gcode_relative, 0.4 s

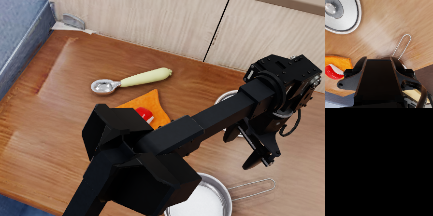R 343 -167 68, -24 25 -94, -65 -76 -4, 46. Camera 10 -167 614, 54 21 -81, 36 -93 0

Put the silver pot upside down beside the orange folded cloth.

G91 G1 X-3.5 Y-34.8 Z-6.8 A1.3 B3.5 C-5.4 S46.6
